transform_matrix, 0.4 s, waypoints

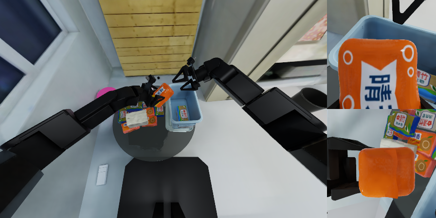R 582 -53 307, -6 84 -54, 27 -50 -82, 99. L 561 42 260, 43 -77 -47, -87 -48 0, 59. Base. Camera 218 24 691, 51 0 -86, 0 -100 0
right matrix: 0.960 0.275 -0.061 0.582 0.197 -0.501 0.842 -0.053 0.201 -0.820 -0.535 0.307; gripper: 0.099
left matrix: 0.223 -0.875 0.431 0.561 -0.409 -0.485 -0.773 0.042 0.885 -0.004 -0.466 0.260; gripper: 0.059
base: 0.000 0.000 0.000

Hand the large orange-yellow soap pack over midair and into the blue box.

right matrix: 0.959 0.278 -0.054 0.577 0.194 -0.505 0.841 0.011 0.207 -0.817 -0.539 0.253; gripper: 0.100
left matrix: 0.223 -0.874 0.431 0.560 -0.409 -0.485 -0.773 0.042 0.885 -0.004 -0.466 0.260; gripper: 0.039
base: 0.000 0.000 0.001
